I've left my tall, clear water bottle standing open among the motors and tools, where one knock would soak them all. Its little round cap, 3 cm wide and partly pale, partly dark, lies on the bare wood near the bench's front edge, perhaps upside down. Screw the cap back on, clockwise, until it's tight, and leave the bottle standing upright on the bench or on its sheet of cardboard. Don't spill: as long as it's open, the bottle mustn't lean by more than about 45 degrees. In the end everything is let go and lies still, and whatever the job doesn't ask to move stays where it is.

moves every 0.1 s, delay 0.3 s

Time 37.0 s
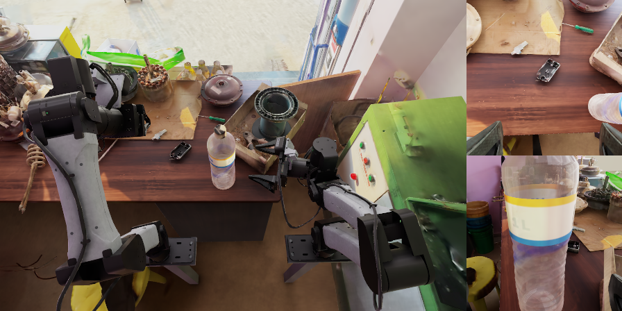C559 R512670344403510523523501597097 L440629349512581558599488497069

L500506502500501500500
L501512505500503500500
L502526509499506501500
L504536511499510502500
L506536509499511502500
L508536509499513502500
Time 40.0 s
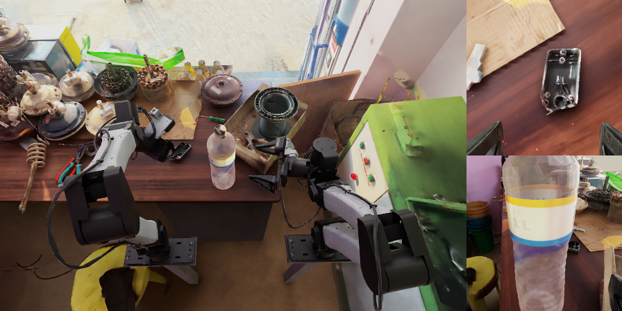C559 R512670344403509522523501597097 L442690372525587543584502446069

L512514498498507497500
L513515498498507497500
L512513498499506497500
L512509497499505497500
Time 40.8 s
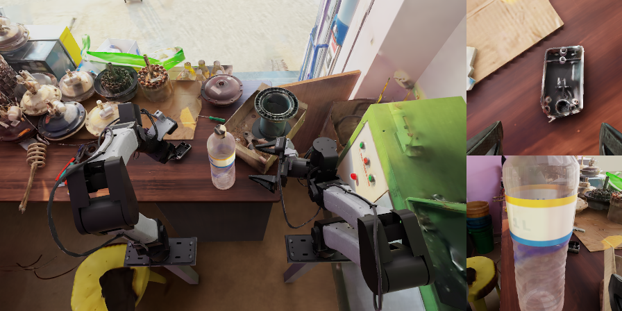C559 R512670344403509522523501597097 L442695373526587541582503442069

L509505496499503497500
L506503498
L503501499
hold
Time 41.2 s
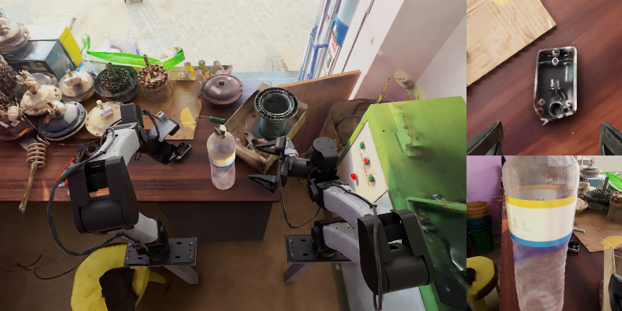C559 R512669344403509522523501597097 L444696372529587540580501440069

hold
hold
hold
L501503502
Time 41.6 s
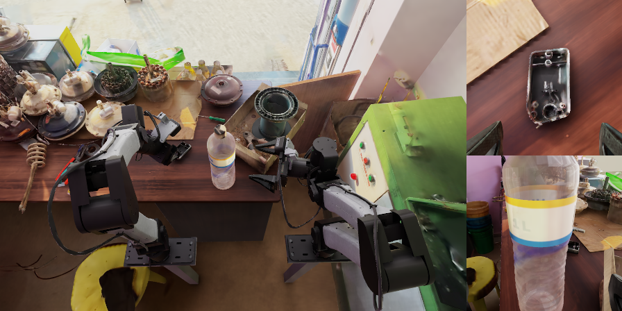C559 R512669344403509522523501597097 L445696372531587540579500439069

L502506504
L505515508
L507520509
L506519506
L503516504497497500500
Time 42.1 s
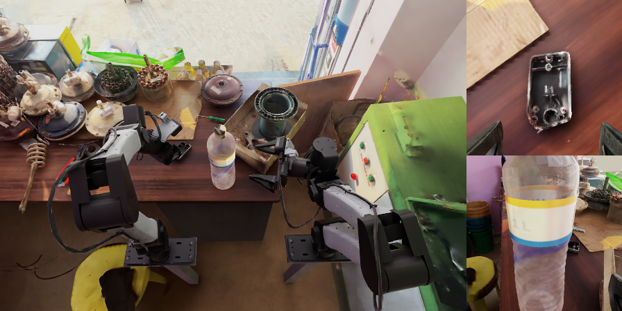C559 R512669344403509522523501597097 L446697373531586540579501438069

L501514506498497501500
L501513505498497501500
L500512503498497501500
L498510503498496502500
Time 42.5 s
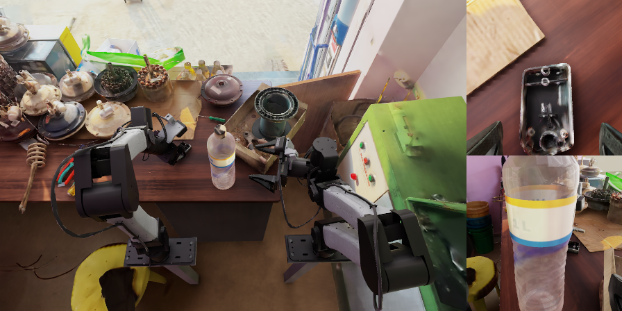C559 R512669344403509522523501597097 L449703376532586540578500437069

L497509503499496502500
L498509503499496502500
L497509502498497502500
L497509502498497502500
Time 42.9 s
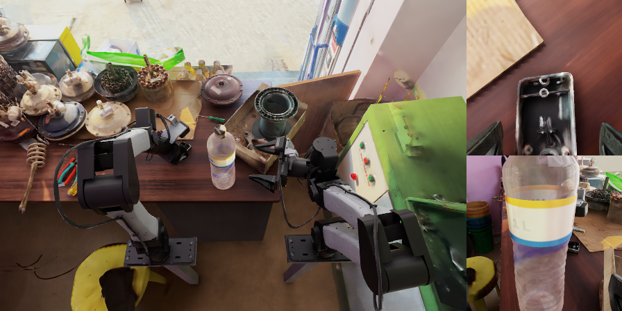C559 R512669344403509522523501597097 L450706378533586540577500437069

L496506502498497502500
L496503501499497502500
L496502501499497502500
L495501501499497502500
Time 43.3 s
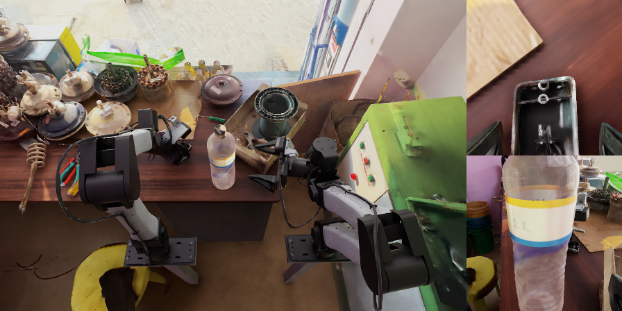C559 R512669344403509522523501597097 L451709379533586539578499437069

L495501501499497502500
L495501501499497502500
L496501501499497502500
L497501501
L498500501
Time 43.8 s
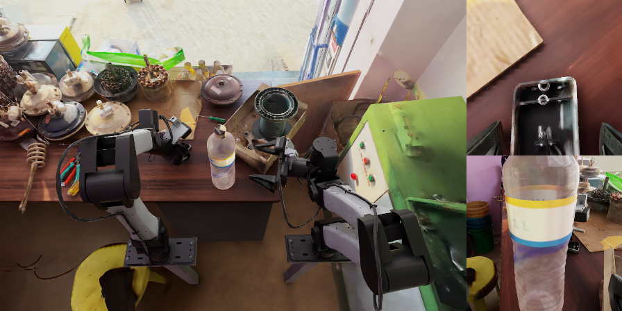C559 R512669344403509522523501597097 L451709379532586539578500437069

hold
hold
hold
hold
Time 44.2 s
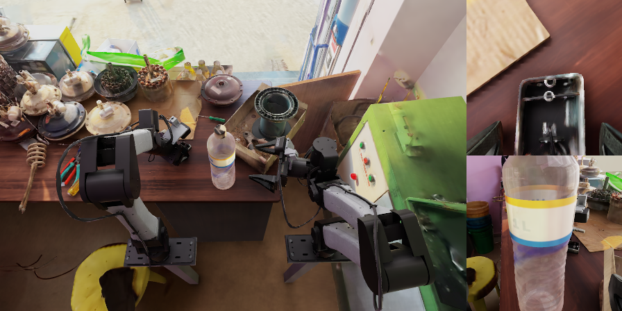C559 R512669344403509522523501597097 L450710379530587539579500439069

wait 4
L501499502
L501499502
L500499502
L500498502
L500498502
L500498501
hold
hold
L500499500501500500467
L500499500501500499467
L500499500501500500484
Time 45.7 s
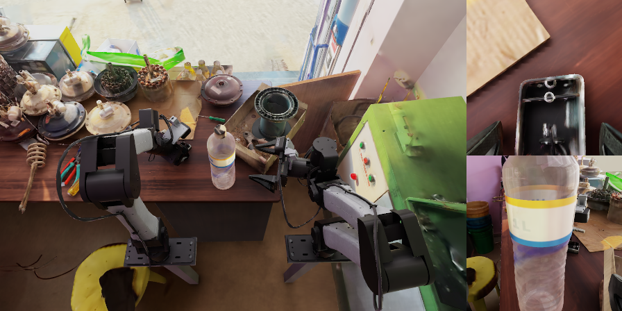C559 R512669344403509522523501597097 L450709379530587539579500439069

L500499500501500500493
L500499500500500499493
L500500500500500499493
hold
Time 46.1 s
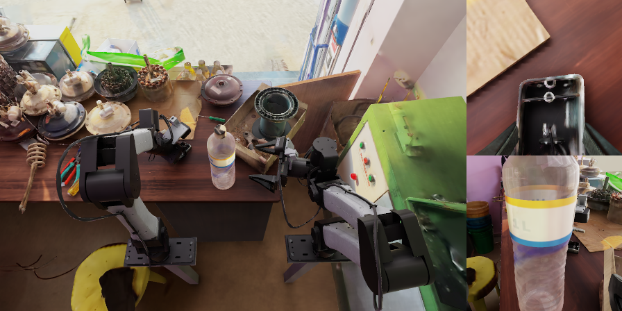C559 R512669344403509522523501597097 L450709379530587539579500439043

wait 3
L501497500
L501495499
L505490497501504500490
L509486494501508500490
L513486493502513500490
L517488495503516501490
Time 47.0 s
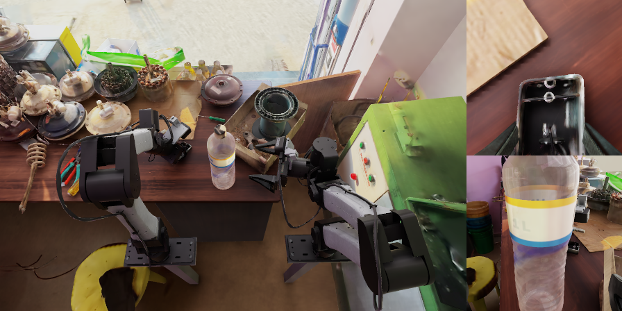C559 R512669344403509522523501597097 L450709378531587538579499439043

L517490496504516501490
L514494496504513501490
L511496498504511500490
L510499497503509500490
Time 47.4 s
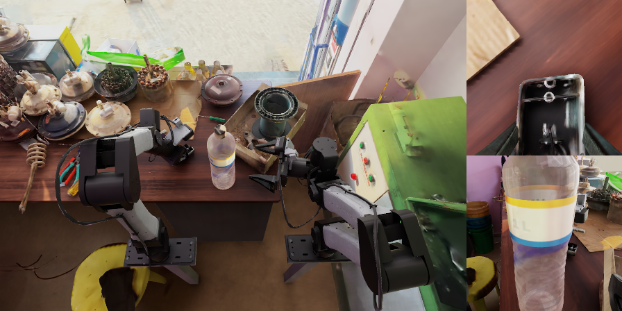C559 R512669344403509522523501597097 L454708375535588533573497432043

L510501496502509500490
L508502495501507500490
L506505495501506500490
L505508495500504500490
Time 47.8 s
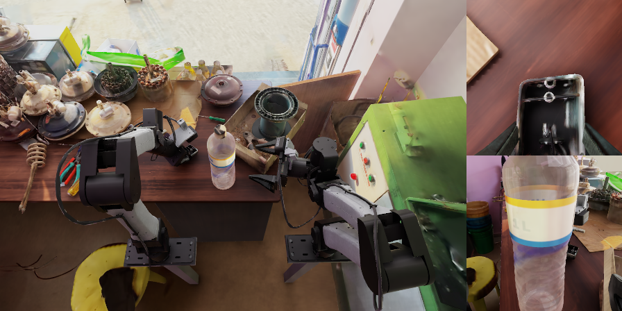C559 R512669344403509522523501597097 L456708374537587532567499426043

L505508494499504500490
L504509491497503500490
L504510491497503500490
L504510491497502500490
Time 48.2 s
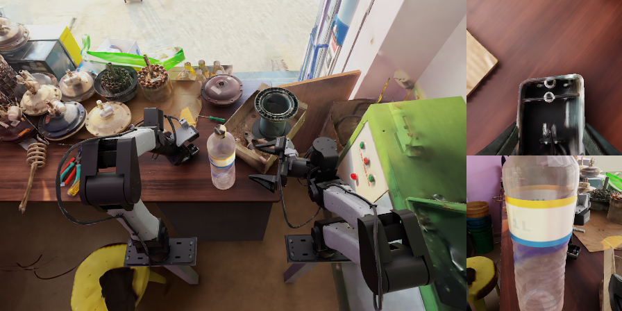C559 R512669344403509522523501597097 L457707376539586534564502423043

L503510491497502500490
L503510491497502500490
L503508492497502500490
L502504495
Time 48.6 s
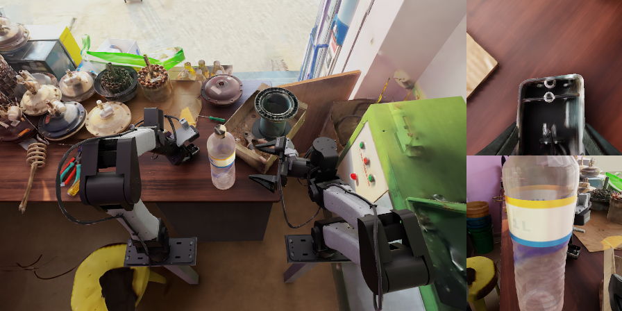C559 R512669344403509522523501597097 L457707375539586534563502423043

L501502498
L500501498
L500501498
hold
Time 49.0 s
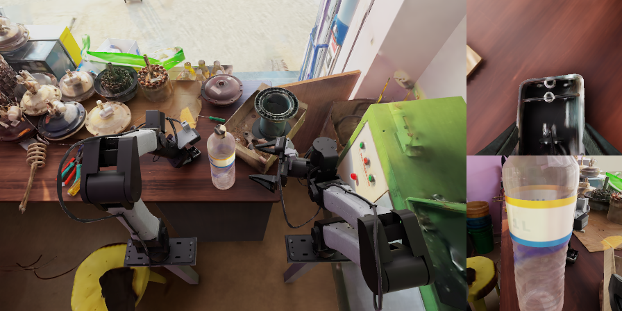C559 R512669344403509522523501597097 L458709374539586531562500421043

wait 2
L500500500500500500527
L500500500500500500527
L500500500500500500517
hold
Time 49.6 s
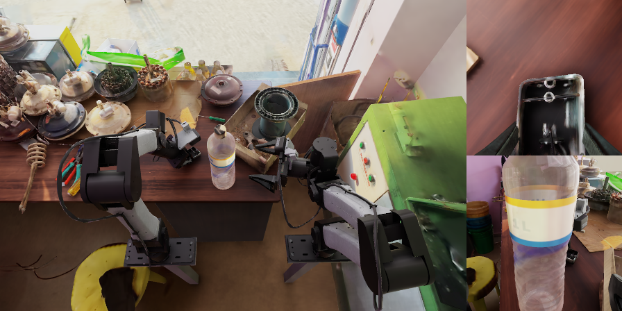C559 R512669344403509522523501597097 L458709373540587531562500421048

hold
hold
hold
hold
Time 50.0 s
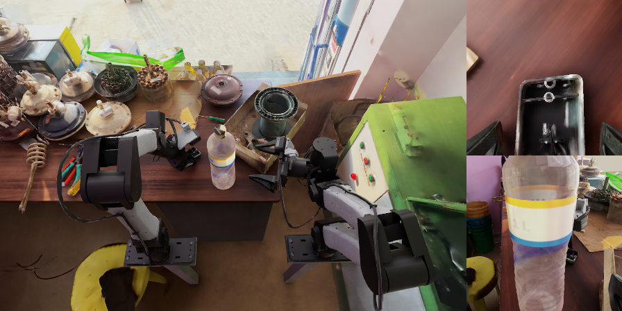C559 R512669344403509522523501597097 L458709373540587531562500421069

hold
L498496499
L496492497
L491481495
L487468496503500501500
L482456499506499501500
L478448504509499501500
L478447507510499500500
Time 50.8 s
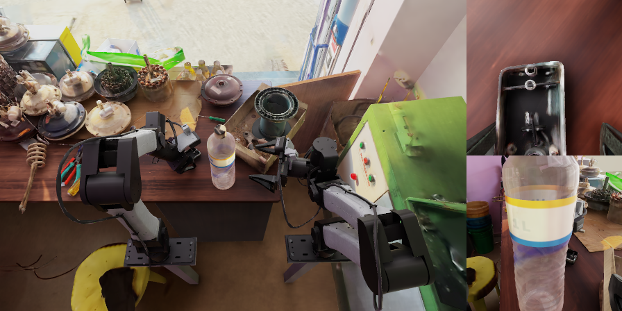C559 R512669344403509522523501597097 L458709368540588524561494421069

L479449506510500500500
L483459508509500501500
L487467509509501501500
L491476510508500501500
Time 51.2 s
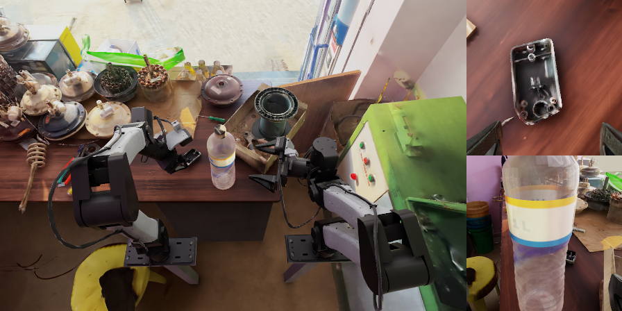C559 R512669344403509522523501597097 L453697364540588524561493421069

L493481510507500501500
L493483511507499501500
L493484511507499501500
L493484511507498501500
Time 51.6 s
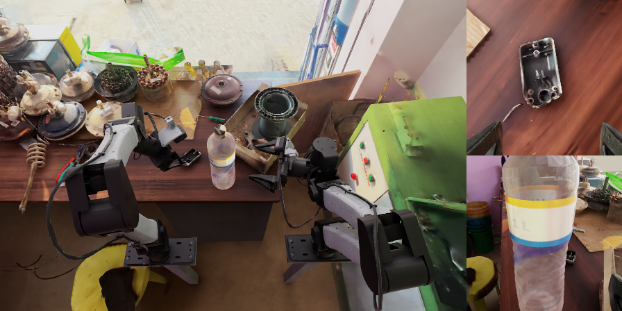C559 R512669344403509522523501597097 L451692363541588525560495420069

L494484511506498501500
L495487509505499501500
L497493505503499500500
L498498501
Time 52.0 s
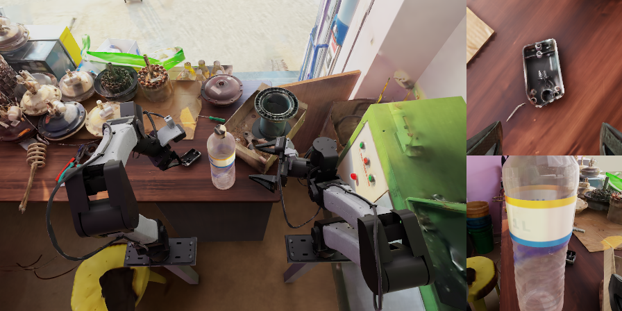C559 R512669344403509522523501597097 L450690364540587527560497420069

hold
hold
hold
hold
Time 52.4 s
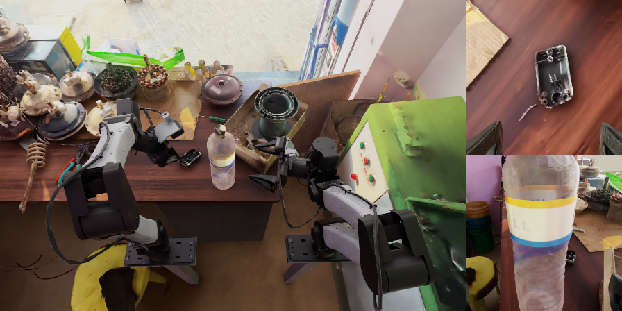C559 R512669344403509522523501597097 L449688366540587530561500421069

hold
hold
hold
hold
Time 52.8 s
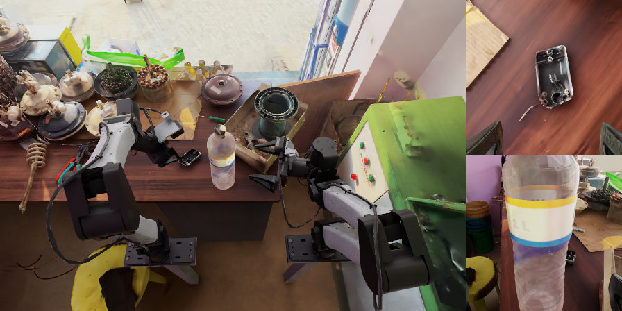C559 R512669344403509522523501597097 L449688366540587530561500421069

hold
hold
hold
hold
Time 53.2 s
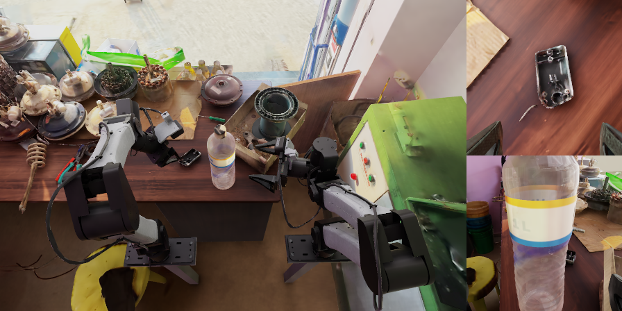C559 R512669344403509522523501597097 L449688366540587530561500421069

hold
hold
hold
hold
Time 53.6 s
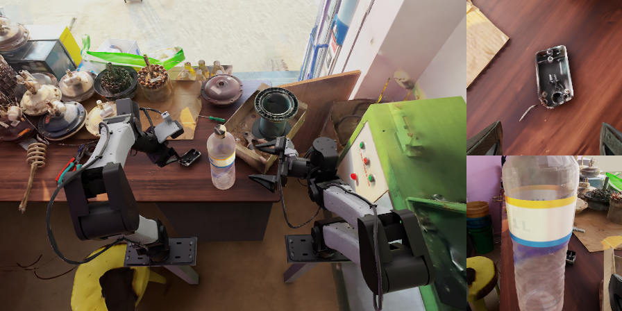C559 R512669344403509522523501597097 L449687366540587530561500421069

done
